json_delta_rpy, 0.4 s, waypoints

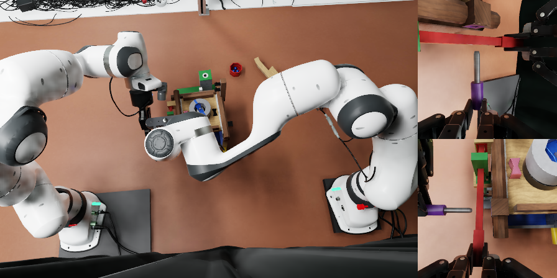R 173 146 203, 30 3 -95, 7 -100 -1, 15. L 235 237 197, -71 -2 -70, -70 -4 71, 16. Camera -165 28 1171, 35 -1 -94, -6 -100 -1

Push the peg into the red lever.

{"right": {"position": {"x": 5.1, "y": -3.6, "z": 14.1}, "rotation": {"roll": -0.8, "pitch": 0.8, "yaw": 0.1}, "grip": 0.00}, "left": {"grip": 0.00}}
